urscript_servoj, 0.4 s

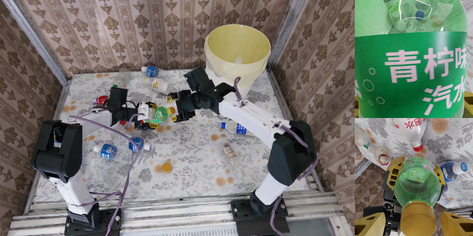R joints 32 96 82 -36 -24 110, 340 -8 215, 28 66 -70, -85 -17 -50, 53. L joints -20 106 64 -10 54 69, 368 57 123, 11 -88 -46, -94 6 -33, 58. Camera -117 -11 860, 54 -2 -84, -7 -100 -2
servoj([0.5538, 1.6736, 1.4274, -0.6221, -0.4146, 1.9226]) # right
rq_move(111) # right
servoj([-0.3425, 1.8515, 1.1199, -0.1797, 0.9418, 1.1970]) # left
rq_move(96) # left

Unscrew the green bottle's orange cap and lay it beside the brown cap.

servoj([0.5516, 1.6764, 1.4196, -0.6258, -0.4172, 1.9162]) # right
rq_move(255) # right
servoj([-0.3397, 1.8513, 1.1200, -0.1777, 0.9418, 1.1889]) # left
rq_move(205) # left
